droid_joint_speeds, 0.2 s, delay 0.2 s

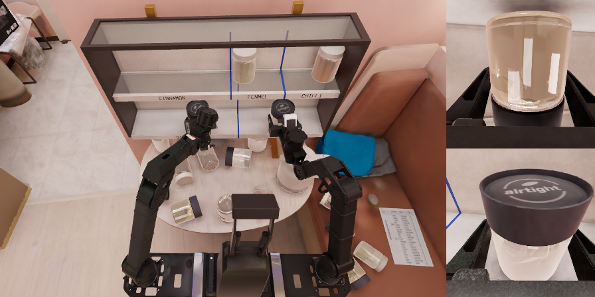R joints 22 111 -50 -64 -17 -2, 505 -193 539, 100 6 -2, 6 -100 1, 85. L joints -30 118 -99 10 34 159, 513 128 548, 89 13 -43, -15 99 -1, 85. Camera -173 23 1320, 57 1 -82, -1 -100 -3

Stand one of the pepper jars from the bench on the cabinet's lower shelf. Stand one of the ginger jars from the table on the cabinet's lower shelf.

[-0.06, 0.20, -0.30, 0.11, 0.06, 0.01, 0.57, 0.09, 0.23, -0.35, 0.08, -0.08, 0.05, 0.55]
